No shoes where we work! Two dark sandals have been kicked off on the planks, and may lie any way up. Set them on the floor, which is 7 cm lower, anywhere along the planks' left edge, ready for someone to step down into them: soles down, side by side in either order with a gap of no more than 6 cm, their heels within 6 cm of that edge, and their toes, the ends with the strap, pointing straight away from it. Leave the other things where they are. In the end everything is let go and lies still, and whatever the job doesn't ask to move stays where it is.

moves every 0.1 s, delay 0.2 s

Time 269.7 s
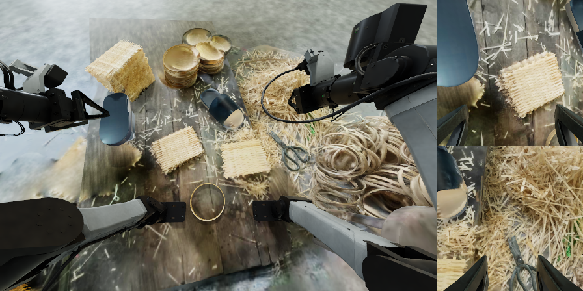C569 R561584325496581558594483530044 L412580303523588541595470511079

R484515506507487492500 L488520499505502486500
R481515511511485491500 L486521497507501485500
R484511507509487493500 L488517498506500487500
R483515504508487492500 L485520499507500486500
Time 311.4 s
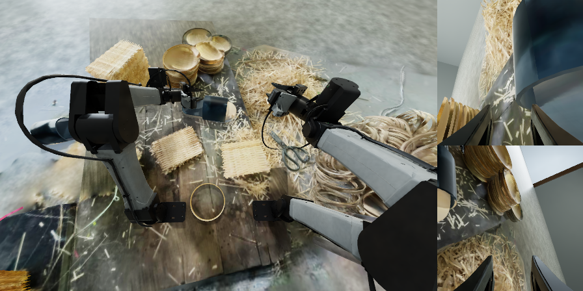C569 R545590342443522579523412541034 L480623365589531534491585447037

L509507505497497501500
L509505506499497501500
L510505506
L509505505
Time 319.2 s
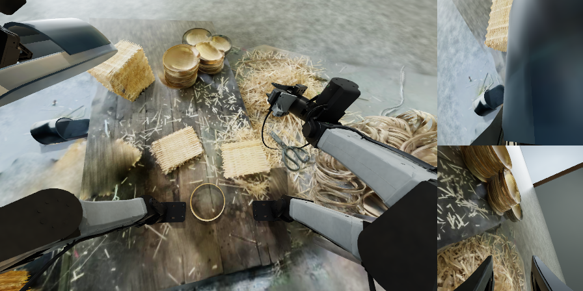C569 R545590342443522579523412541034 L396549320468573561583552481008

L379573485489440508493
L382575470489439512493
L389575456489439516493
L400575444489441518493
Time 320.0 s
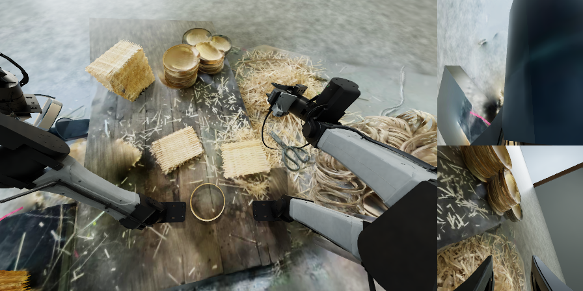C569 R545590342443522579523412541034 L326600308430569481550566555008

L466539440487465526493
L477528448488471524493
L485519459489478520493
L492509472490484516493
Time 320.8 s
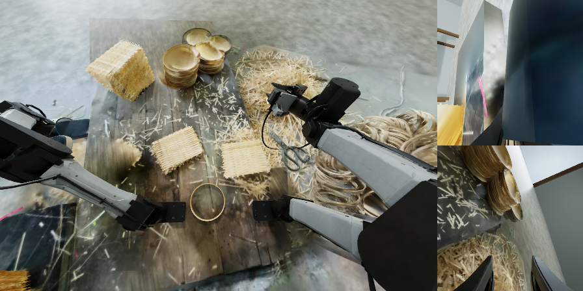C569 R545590342443522579523412541034 L307625281436542436496581558008

L500496496494497504493
L499496496494497505493
L500497497495497504493
L501499497495498502493
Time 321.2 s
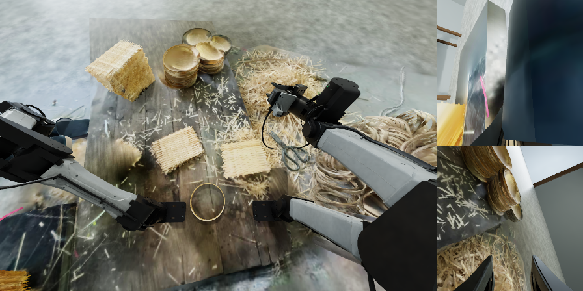C569 R545590342443522579523412541034 L307624280436540435493581558008

L500500499497499501493
L500498500
L500497501
L500498502
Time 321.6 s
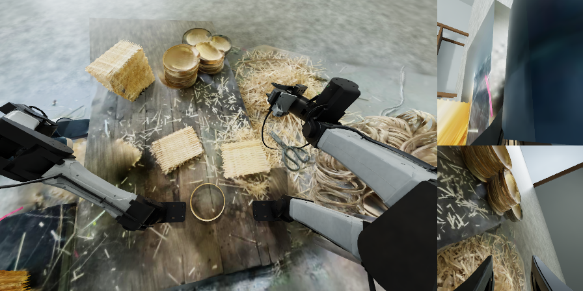C569 R545590342443522579523412541034 L307624279436536432490584554008

L500498502
L500499502
hold
L499514501
L499525501
L501530500
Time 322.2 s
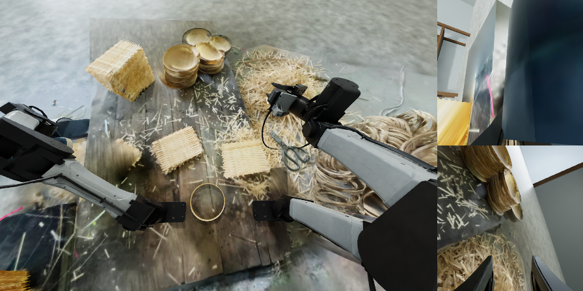C569 R545590342443522579523412541034 L307624279436535432489584554008

L504536498498501496494
L505536497498501495494
L507535496497501494494
L507533496497501494494
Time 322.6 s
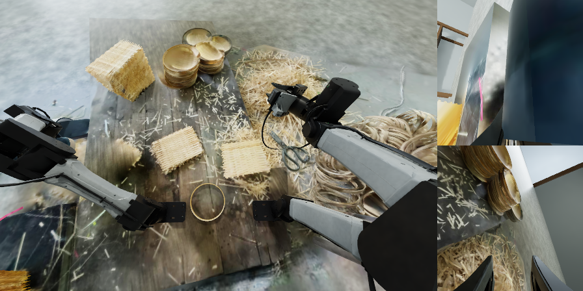C569 R545590342443522579523412541034 L305629280434534433485581556008

L507528497497501494494
L507525497497501495494
L507524497497501495494
L507524496497500495494
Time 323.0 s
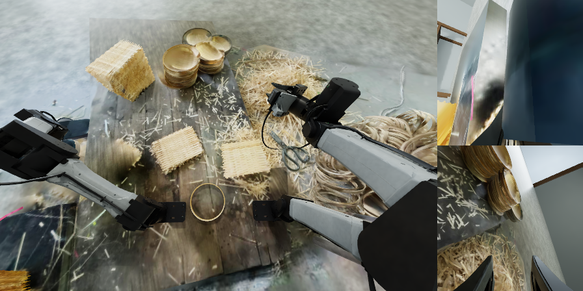C569 R545590342443522579523412541034 L305634280435534433485582556008

L507526496497500494494
L506525496497500495494
L505519497498500496494
L504512497
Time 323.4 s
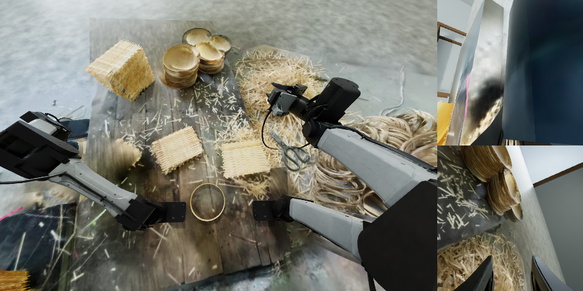C569 R545590342443522579523412541034 L306638280435535432487583555008

L504509498
L504508498
L504508498
L504508498
L504508498
L504508498
L503508498
L502506499
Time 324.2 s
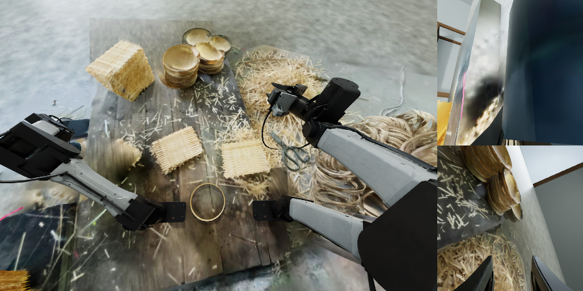C569 R545590342443522579523412541034 L306640280436535432488583554008

L501504499
L501502500
hold
hold
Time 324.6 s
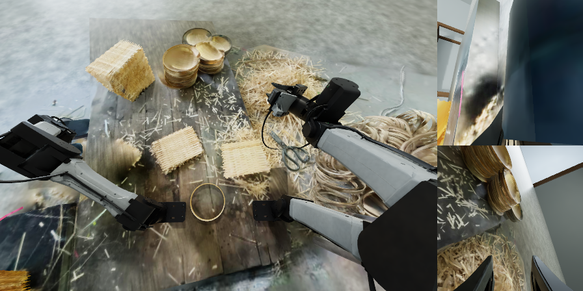C569 R545590342443522579523412541034 L307642279436535432489584554008

hold
L500501500500501500514
L500500500500501500514
L500499500500501499511
L499496501
L499495501
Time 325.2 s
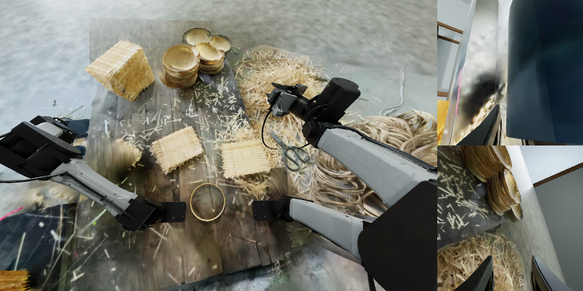C569 R545590342443522579523412541034 L307643279436535432489584554020

L499495501
L501501501500500500516
L503507502501500501516
L503511501501500501507
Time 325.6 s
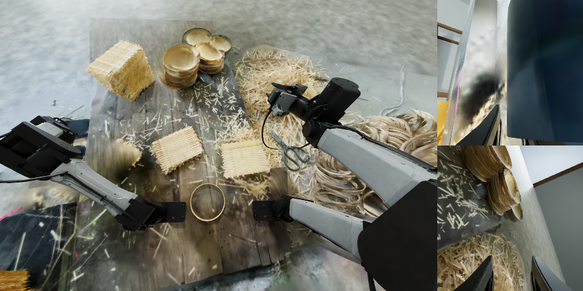C569 R545590342443522579523412541034 L307643279436536432490584554025

L505514501
L510509507
L515504513
L521497522
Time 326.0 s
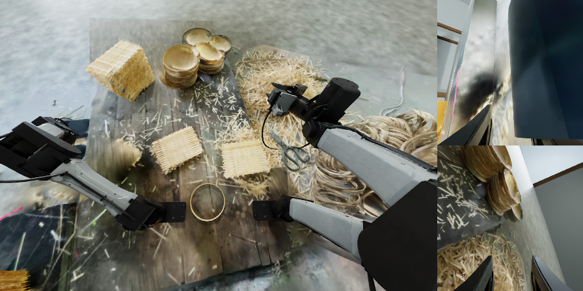C569 R545590342443522579523412541034 L307644279436536432489583554036

L521488528502500503500
L517471530504499507500
L513459527505498508500
L507447519506498509500
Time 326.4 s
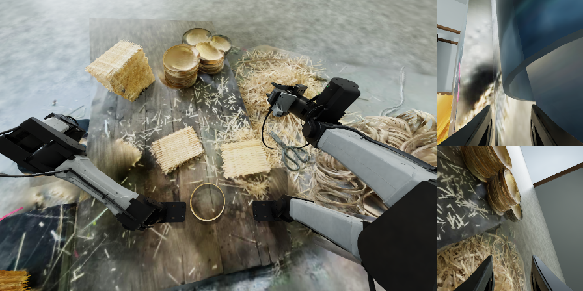C569 R545590342443522579523412541034 L315644284438538432497586551036

L500437513507498510500
L498449508506498509500
L495459508507499510500
L496471507506499509500
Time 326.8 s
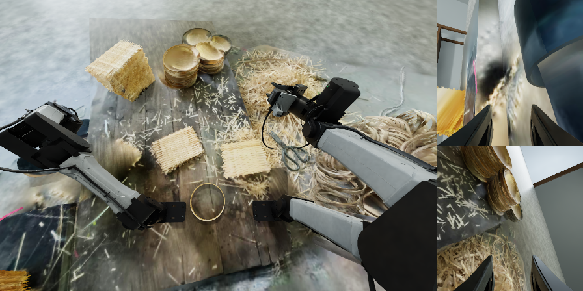C569 R545590342443522579523412541034 L319633288439538431497587550036

L498480505503500506500
L497482506503500506500
L498482505503500506500
L498483505503500505500
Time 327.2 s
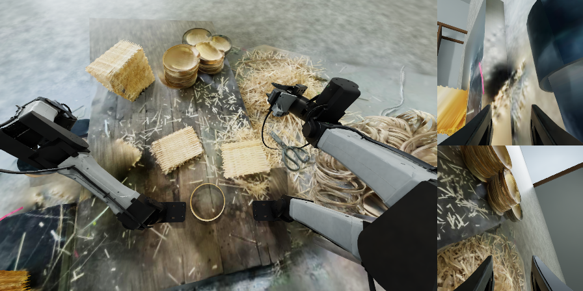C569 R545590342443522579523412541034 L319629289438537431494585552036

L499486504502500504500
L499491503502500503500
L499496501
hold
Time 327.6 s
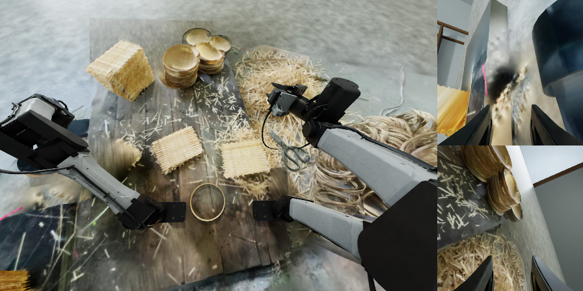C569 R545590342443522579523412541034 L318625290436536432490583554036

hold
hold
hold
hold
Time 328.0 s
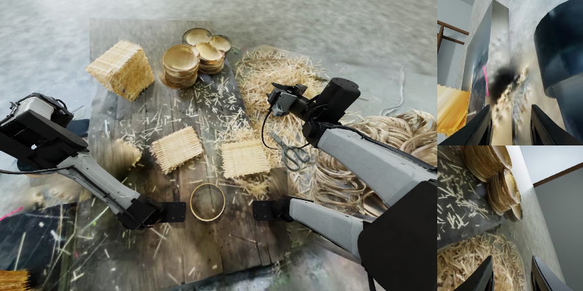C569 R545590342443522579523412541034 L318624290436536432489583555036

hold
hold
hold
hold
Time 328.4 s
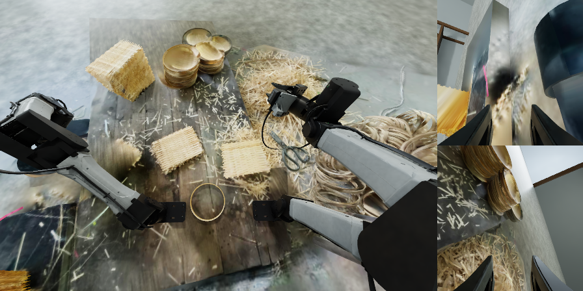C569 R545590342443522579523412541034 L318624290436536432489583555036

hold
hold
hold
hold
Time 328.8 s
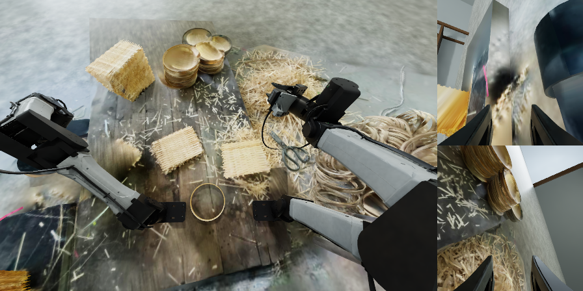C569 R545590342443522579523412541034 L318624290436536432489583555036

hold
hold
hold
hold
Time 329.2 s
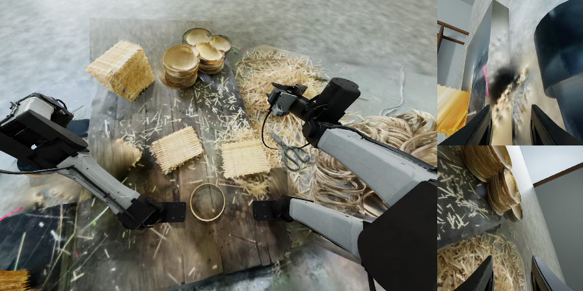C569 R545590342443522579523412541034 L318624290436536432489583555036

done
